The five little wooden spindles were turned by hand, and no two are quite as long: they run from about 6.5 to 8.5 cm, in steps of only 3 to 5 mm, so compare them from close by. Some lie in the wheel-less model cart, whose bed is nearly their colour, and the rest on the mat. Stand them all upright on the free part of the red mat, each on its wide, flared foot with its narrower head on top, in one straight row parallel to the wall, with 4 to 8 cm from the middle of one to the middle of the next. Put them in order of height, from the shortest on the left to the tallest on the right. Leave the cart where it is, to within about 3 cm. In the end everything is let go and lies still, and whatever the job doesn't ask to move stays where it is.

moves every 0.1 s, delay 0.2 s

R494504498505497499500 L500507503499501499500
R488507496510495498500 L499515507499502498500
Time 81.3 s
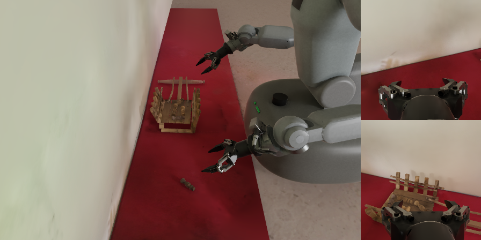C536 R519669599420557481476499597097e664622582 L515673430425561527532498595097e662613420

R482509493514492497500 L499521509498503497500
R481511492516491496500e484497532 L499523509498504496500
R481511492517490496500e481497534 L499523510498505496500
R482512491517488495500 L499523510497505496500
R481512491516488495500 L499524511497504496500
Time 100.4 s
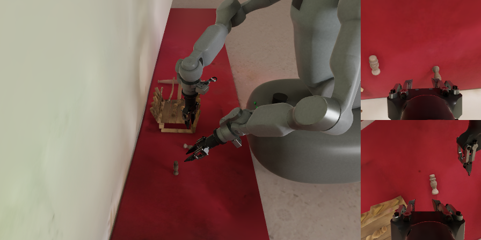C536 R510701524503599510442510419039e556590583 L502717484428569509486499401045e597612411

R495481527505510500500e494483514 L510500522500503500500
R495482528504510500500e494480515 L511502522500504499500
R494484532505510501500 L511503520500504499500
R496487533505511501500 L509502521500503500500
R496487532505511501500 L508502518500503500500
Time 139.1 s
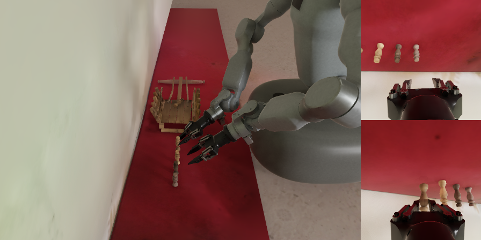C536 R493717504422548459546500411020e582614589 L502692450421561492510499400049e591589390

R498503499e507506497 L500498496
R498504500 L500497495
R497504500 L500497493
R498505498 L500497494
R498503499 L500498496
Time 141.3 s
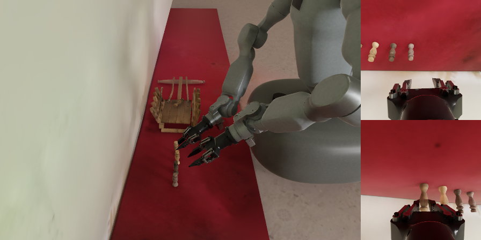C536 R491722502422547459546499411020e584617583 L502691447421561492510499400049e593586388

hold
R500501501500500500523
R500501501500500500523
R500500501500500500519
R500500499500500500505
hold
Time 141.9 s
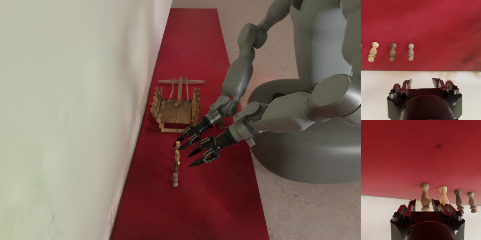C536 R491722502422547459546500411041e584617584 L502691447421561492510499400049e593586388

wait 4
R509492505
R517484510
R519478514497502497500
R516473514495504494500
R509467512492507492500
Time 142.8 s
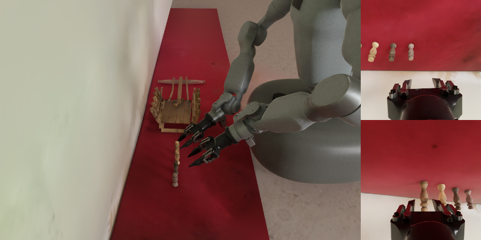C536 R496717505422548460545498411041e586615591 L502691447421561492510499400049e593586388

R505465510489510490500e512490532
R501464509487511489500e513491528
R499464509487511489500
R496465514488510489500
R497468517487510489500
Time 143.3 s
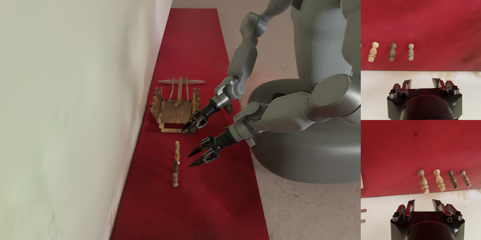C536 R500702510425555463526474407041e590610607 L502691447421561492510499400049e593586388

R496472525487511490500
R498477528488510490500
R498483532488510490500
R497485534488511490500
R498489536489511490500
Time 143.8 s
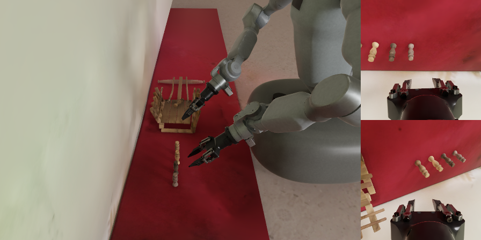C536 R499690521431562463501449414041e596604619 L502691447421561492510499400049e593586388

R498490535488511490500
R498492536488511490500
R498493537489511490500
R498495537490511489500e518492514
R498496537490511489500e518492512
